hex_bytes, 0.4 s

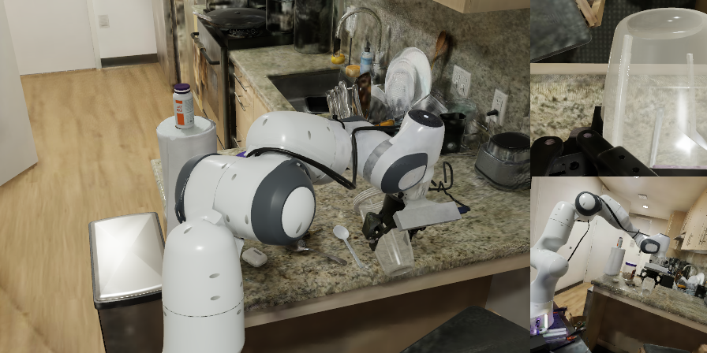R 279 803 1084, -7 98 16, -96 -2 -29, 81. Camera 912, 0 50 87, 100 0 0

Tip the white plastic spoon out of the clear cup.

5A873185F7C346D79E895
